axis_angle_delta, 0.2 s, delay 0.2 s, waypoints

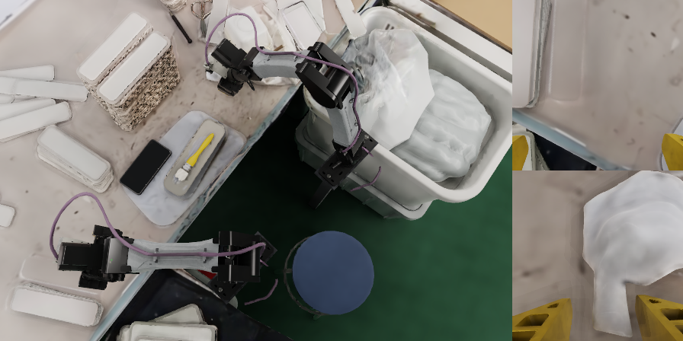R 440 -153 42, 43 4 -90, 32 -94 12, 42. L 267 467 204, 42 30 -86, 58 -82 0, 90. Camera -66 243 1260, 19 -19 -96, -72 -70 0

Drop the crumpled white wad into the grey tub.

right position: 0.5 -0.4 0.3; rotation: -0.22 -0.95 -0.21 1.7; gripper: 2.7
left position: 0.0 0.0 0.1; rotation: -0.88 -0.45 -0.13 0.5
